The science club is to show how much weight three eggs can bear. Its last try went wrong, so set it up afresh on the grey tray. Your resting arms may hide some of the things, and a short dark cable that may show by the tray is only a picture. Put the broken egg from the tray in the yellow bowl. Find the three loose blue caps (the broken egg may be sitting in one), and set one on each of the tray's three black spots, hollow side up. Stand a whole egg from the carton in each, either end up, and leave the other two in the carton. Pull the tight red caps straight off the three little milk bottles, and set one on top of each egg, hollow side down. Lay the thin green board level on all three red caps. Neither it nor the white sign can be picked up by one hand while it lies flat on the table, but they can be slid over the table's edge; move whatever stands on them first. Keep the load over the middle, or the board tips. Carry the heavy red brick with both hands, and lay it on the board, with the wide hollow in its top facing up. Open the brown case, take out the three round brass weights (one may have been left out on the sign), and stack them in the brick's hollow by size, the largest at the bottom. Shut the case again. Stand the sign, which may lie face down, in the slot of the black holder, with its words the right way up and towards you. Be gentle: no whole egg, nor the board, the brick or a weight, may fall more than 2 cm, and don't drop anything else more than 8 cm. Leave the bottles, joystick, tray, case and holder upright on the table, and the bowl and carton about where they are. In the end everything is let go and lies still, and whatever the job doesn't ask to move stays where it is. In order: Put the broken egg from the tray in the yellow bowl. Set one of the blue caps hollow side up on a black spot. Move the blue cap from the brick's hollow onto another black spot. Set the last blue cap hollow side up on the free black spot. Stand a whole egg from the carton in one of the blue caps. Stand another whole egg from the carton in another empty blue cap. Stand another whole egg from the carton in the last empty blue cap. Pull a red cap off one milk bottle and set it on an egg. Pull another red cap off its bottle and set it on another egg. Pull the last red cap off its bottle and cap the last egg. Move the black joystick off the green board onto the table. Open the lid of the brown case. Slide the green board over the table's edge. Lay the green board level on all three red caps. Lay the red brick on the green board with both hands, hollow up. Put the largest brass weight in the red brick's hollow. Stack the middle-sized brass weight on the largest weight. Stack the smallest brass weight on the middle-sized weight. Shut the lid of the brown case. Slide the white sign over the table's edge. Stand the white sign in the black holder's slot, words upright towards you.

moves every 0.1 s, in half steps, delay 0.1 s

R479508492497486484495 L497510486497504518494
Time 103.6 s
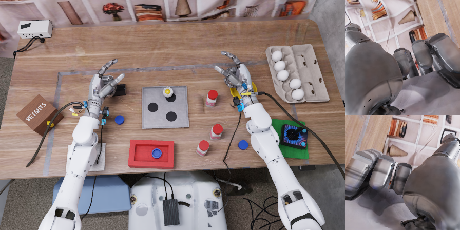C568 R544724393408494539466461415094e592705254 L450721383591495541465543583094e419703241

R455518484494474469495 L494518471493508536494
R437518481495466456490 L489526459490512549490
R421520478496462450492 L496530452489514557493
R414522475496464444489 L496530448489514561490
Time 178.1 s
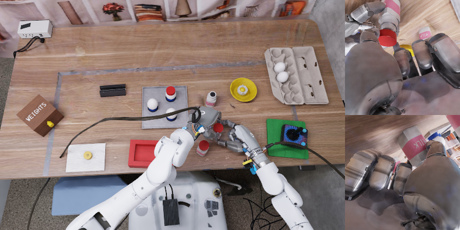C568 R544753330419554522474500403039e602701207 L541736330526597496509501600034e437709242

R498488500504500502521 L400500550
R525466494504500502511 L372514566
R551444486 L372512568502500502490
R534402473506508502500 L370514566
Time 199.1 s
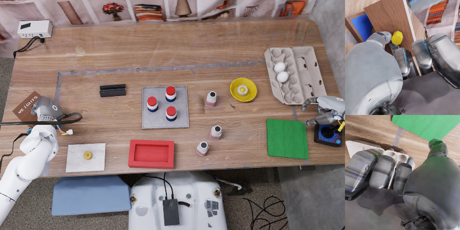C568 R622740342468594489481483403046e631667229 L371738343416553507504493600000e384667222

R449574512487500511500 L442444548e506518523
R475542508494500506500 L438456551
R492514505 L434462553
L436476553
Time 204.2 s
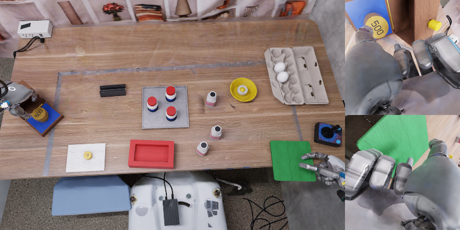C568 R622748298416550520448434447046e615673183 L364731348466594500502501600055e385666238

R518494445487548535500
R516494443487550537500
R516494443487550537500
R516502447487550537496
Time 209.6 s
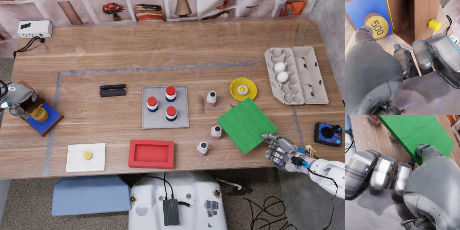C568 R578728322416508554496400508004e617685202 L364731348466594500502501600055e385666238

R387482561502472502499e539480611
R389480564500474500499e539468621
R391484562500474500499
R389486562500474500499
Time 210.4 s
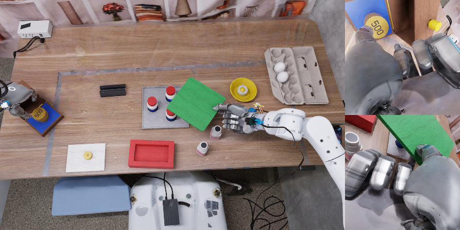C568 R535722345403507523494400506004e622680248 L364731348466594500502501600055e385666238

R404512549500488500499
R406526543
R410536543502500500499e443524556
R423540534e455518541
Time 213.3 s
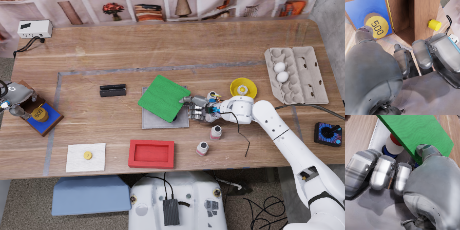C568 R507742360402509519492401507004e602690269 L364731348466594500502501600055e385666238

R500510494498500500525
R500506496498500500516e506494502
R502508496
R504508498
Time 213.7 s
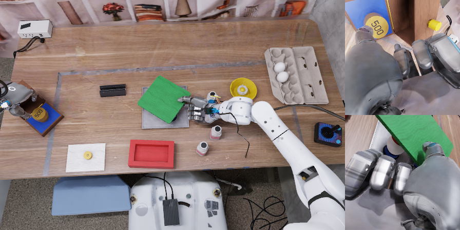C568 R507743359402508519493401508023e602690269 L364731348466594500502501600055e385666238

R502506498
R504506498
R504508496
R504508496
R504508496
R504508496
R504508496
R502506496
R502504498
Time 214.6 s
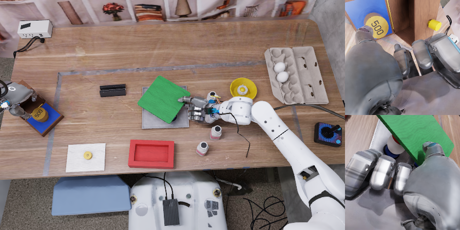C568 R507743359402509519493401508023e602690269 L364731348466594500502501600055e385666237

hold
hold
R521502494 L531504484500500496500
R541502489 L562508471501500490500
R545484487 L594516449497502484495
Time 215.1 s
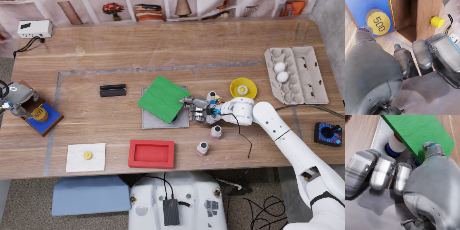C568 R510744359402509519492401508023e604689268 L368731347468595501501500600055e385667234

R535464489 L609518438497502482495
R521446494504498500500 L626520434498502480494
R512438495506496498500 L632520430498502478500
R501444486519484487500 L630516432500502478495
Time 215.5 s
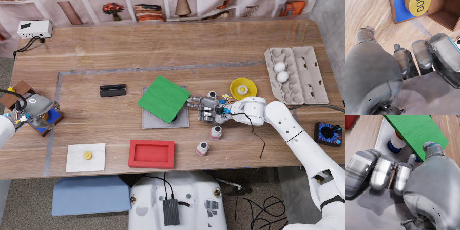C568 R516737357402509518492401507023e609686266 L391734336482598500502501600050e387672220

R497452482534474477500 L626514434500502480500
R484458473544466471507 L623514435498500480500
R477464466549460468507 L625514436498502478500
R469474459540464473505 L627514436500502478495
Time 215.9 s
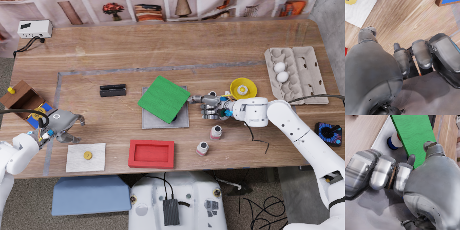C568 R516729353404527502473407474029e614681265 L419737322499600499503501600045e394681204

R467484457534470477500 L627514436500502478495
R464494449536468475500 L632514434500502478500
R457498440540464471500 L636516432498502478500
R451500434543460469500 L634514432498502478500
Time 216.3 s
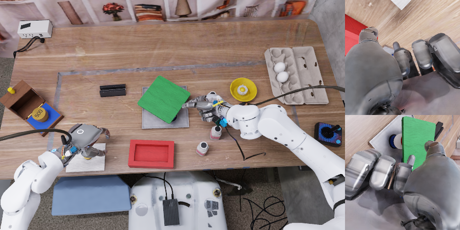C568 R511727347410544494466422447030e615679265 L441739312512599500503500600039e401686193

R449498432543460469500 L627514436498502478500
R451498434543462469500 L602512448497502482500
R453500434540462471500 L582510458499502486500
R453506434538462471500 L544504477501500492500
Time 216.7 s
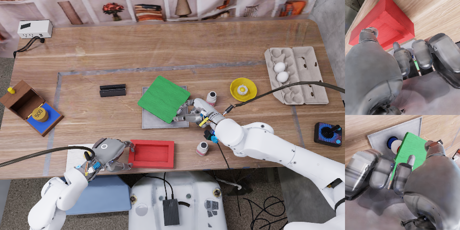C568 R503726337425566491468452418030e615679265 L463741301525597499504500600039e410689184

R455512434541462469500 L517502489
R455536432539464469500
R453562430536464471500
R463582435526470476500
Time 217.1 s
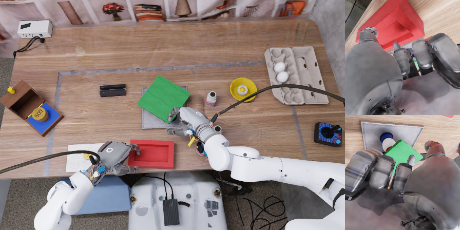C568 R496729328443582500483488402030e613679269 L467741299527596499505500600039e411689182

R472588444518476479500
R488558469507488489500
R495526484498496496500
hold
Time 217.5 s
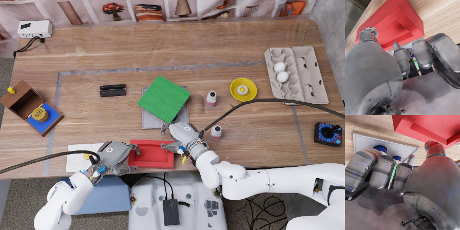C568 R491741320453588502496500400030e609682270 L467741299528596499504500600039e412689182

hold
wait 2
R502526498 L502528496500500502492
R502556494 L504556494500498502492
R503564490 L507558492
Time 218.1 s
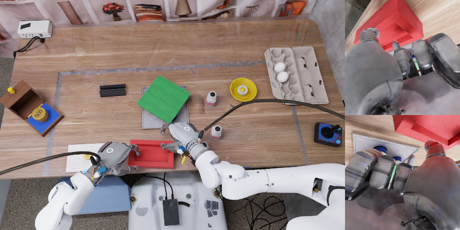C568 R491745321452588503496501400030e609683270 L467746299526597500503500600031e412689182

R503554490 L506544496
R500526496500498500468 L502522500500502498470
R500512496500498500468 L502508500500502498470
R498504498500500500487 L500502500498500500488
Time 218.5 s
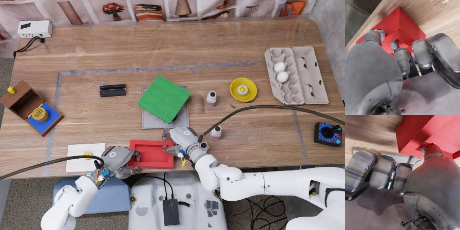C568 R492752320453588502496501400016e608684269 L467752298527596499504500600015e413690183

R498504498500500500487 L502502502498500500488
R498504498500500500487 L502504502500500500488
R500504498
R500498496 L502496500
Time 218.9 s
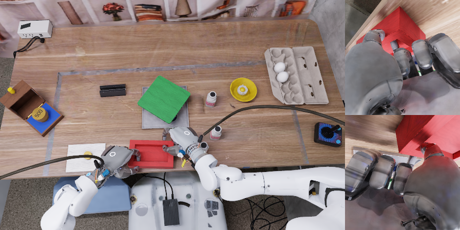C568 R492752320453588503496501400016e608684269 L467752299527596499504500600016e413690183

R498490496 L502490500
R498484496 L502484500
R498478500 L500478502
R498478504 L500480506
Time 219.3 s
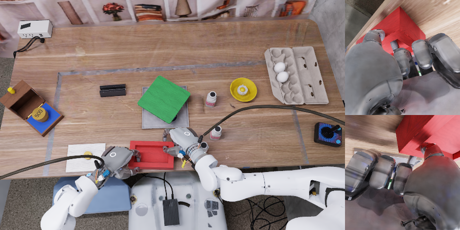C568 R492751319454589501496499400016e608684269 L467751298527596498504501600016e413690182

R496482506 L499484508
R496488504 L500488506
R496490504 L500490506
R498490506 L499490508
R498490506 L499490508
R498490506 L499490508
R498490506 L499490508
R498490506 L499490508
R498490506 L501492508
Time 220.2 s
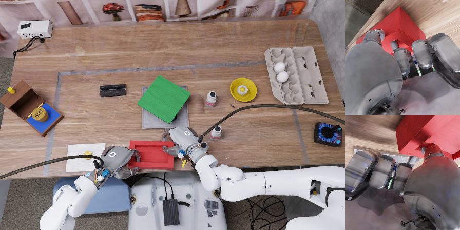C568 R492750319453588501496500400016e609684269 L467750298527596498504501600016e413690182

R498492504 L502494506
R498496502 L502496502
R498496500 L502496502
R498496500 L502496502
R498496500 L502496502
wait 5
R500468504 L502466504
R499436508 L503436508
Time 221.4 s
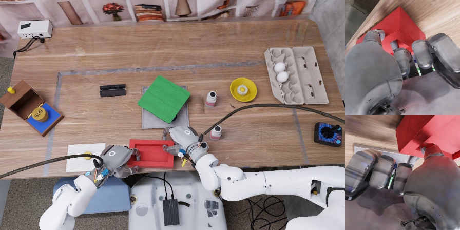C568 R492748319453588502496500400016e609683270 L467748298527596498504501600016e412690182

R501416518 L504418520
R502418524 L506418525
R505432541 L509432543
R510444555 L512446557
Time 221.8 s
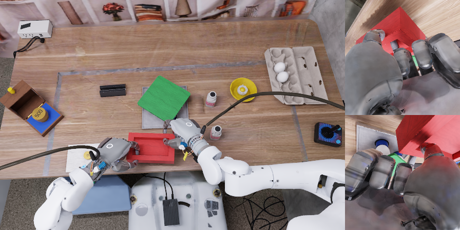C568 R493734323453588502496500400016e611678273 L468734302527596498503502600016e411690185

R514468573 L518468574
R516484583 L520484584
R519494592 L523494592
R521498596 L525496596500502500490
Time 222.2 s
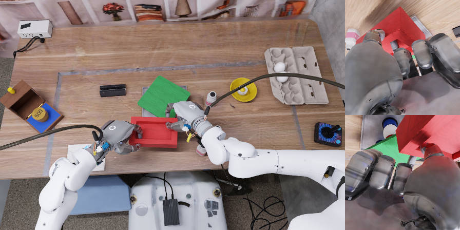C568 R496729337453588502496501400016e612671276 L471729316527596498503501600016e409696200

R522498598498500500490 L524498598
R520496598 L524498598
R520496598e486496519 L524498598
R520498598e482500519 L524498598
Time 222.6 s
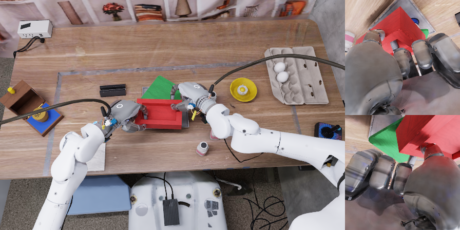C568 R500729356454589501496500400016e611667280 L475729335528596498504501600016e410700220

R517498588 L521498588500500500490
R516498577 L520498578
R508498547 L512498547
R503498518 L505498518
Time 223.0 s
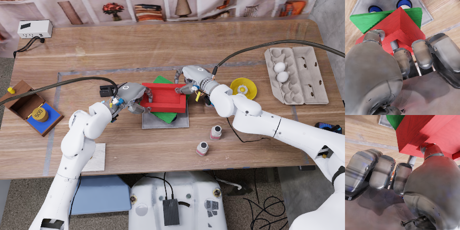C568 R504728372453588502496500400016e608667283 L479728352528596498503502600016e414701236

hold
hold
hold
R498508500 L502510500
R498516500500500498490 L502518500
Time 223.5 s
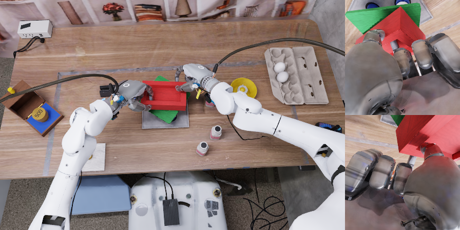C568 R504729373453588502496500400016e608667284 L479729352528596498504502600015e414701237

R498518498 L502520498
R498516496 L502518496
R498514496 L502514498
R498510498 L500512498
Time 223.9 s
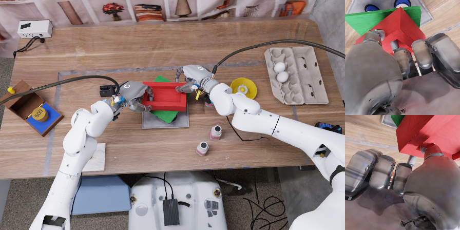C568 R504731373454589502496500400016e607668284 L479731352528596498504501600015e414701237

R496508498 L500508498
R496504498 L500506498
R498500498498500500514 L500502498500500498515
R498498498498500500514 L502500498500500498515
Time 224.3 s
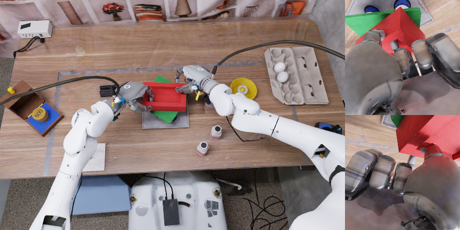C568 R504732373454589502496500400016e607668284 L479732352528596498504501600016e414701237

R498498498500500500511 L500498498500500498512
R502506496 L496510496
R506512496 L494512496
R506514496 L496514494
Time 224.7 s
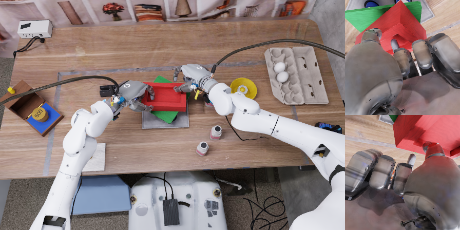C568 R503730373454589503496501400024e607668284 L480730353530595499504499600025e414701237

R506514496 L496514494
R508514497 L494514494
R508514497 L494516494
R506514496 L494516494
R506514496 L494516494
R508514497 L494516494
R508514497 L494516494
R508514497 L496512494
R508514497 L496508496
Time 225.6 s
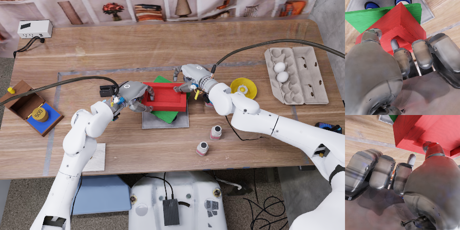C568 R503730373454589503497501400024e607668284 L480731352529596499504500600025e414702237

R508514497 L498506498
R506512496 L498504498
R506508498 L498504498
R504504500 L498504498
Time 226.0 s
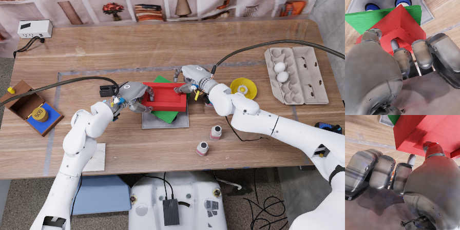C568 R503731373454589502496501400024e607668284 L480731352529596499504500600025e414701236

R504504500 L498504500
R504504500 L498504500
R504504500
R502504498
R502504498
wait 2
R508476495498498500500 L494478500500500502500
R513450489 L488454499
R545436469502490502509 L452460502501500508507
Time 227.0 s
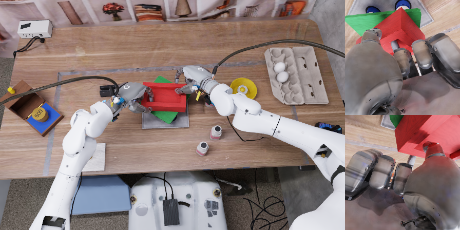C568 R505730371454589500496499400024e610666282 L479730351528596497504502600025e413701236

R569442443504480504509 L418486502503500512507
R598452425502478504511 L390504499503498516511
R597450415502476504507 L380510497501498518509
R580460430500480504506 L392508498501498516509
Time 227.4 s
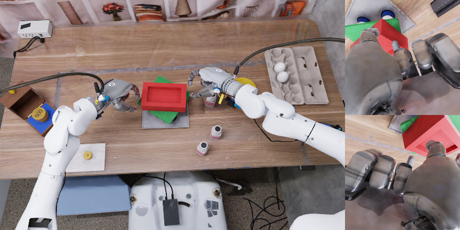C568 R523718358452588495511500401037e624654268 L459728351517599498504501600037e406695235

R558470448500486502500 L408506497501498514506
R548474456500488502500 L420506496499500512508
R549474458502488502500 L420506498499500512506
R541480467502490502500 L424504498501498510507
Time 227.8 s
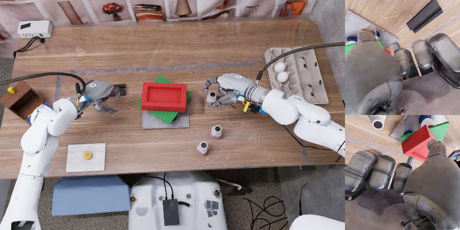C568 R533713350452587491519500402039e630647257 L444729350508600498504502600045e400690233

R541480467502490502500e507532440 L430502499501498510505
R549476466502490502500e507524438 L432506497501500510506e475472492
R553474464502490502500e507518438 L432506497501500510500e475470492
R542478471502492500500e506522448 L404508495501498514508
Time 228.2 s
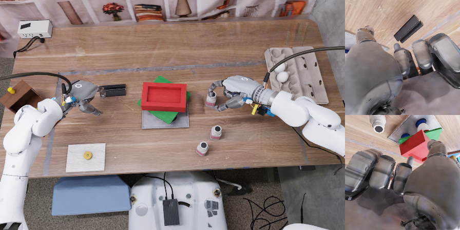C568 R537711346451587488524500403039e631651251 L430730350500600499503501600053e395685232

R532482480e503528460 L378510494501498518507
R519488493 L360512495500498520508
R508492503 L360512495500498520505
R500496502 L356510497500498522506
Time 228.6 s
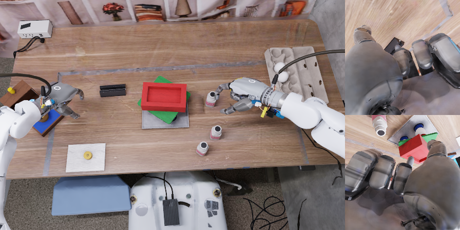C568 R542709342452587487526500404039e632655245 L406733349487599499503501600062e390678231

Re493548485 L356506497502498522500
Re491560483 L362506497502498520500
R498492502 L370510496501500518500
R500490504 L396508496501500514500
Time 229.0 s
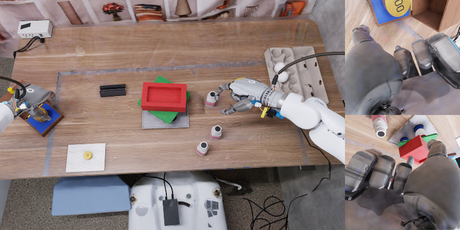C568 R542710342452587487526500404039e631662243 L377735348472596500502501600066e386670233

Re491542491 L420504498501498510500
Re491542491 L462500501
R496492504 L490498501
R500492504 L504498502
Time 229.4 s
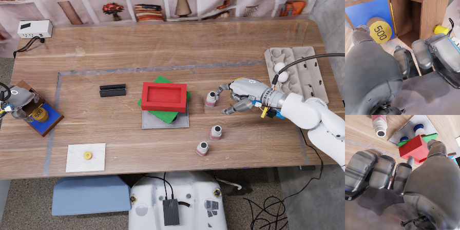C568 R542710342452587487526500404039e630667242 L364736347465594499501501600066e385667237

R498496502 L504498502
R498496500
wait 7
L502528500
L502558500
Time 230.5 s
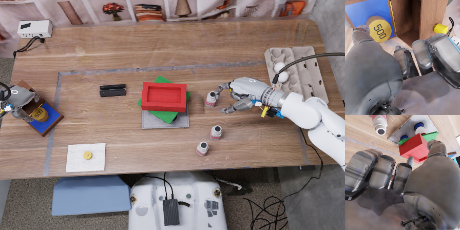C568 R542709342452587488526501404039e629667242 L364736347466594500501500600066e385667237

L502568498
L500556498
L498528502500500500469
L498512500500500500469
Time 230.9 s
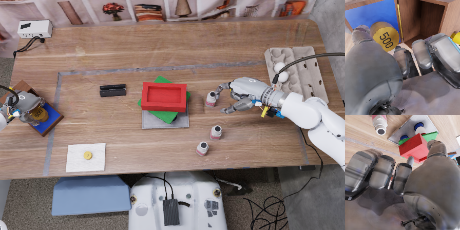C568 R542709342452587488526501404039e629667242 L365748347466594500502500600051e387671239

L500502500500500502490
L500502500500500502490
L498502498498500500490
hold
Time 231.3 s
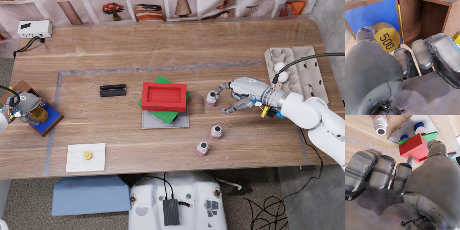C568 R542709342452587488526501404039e629667242 L365748347466594500502500600051e387671239

hold
hold
L502466502
L506432506500502502490
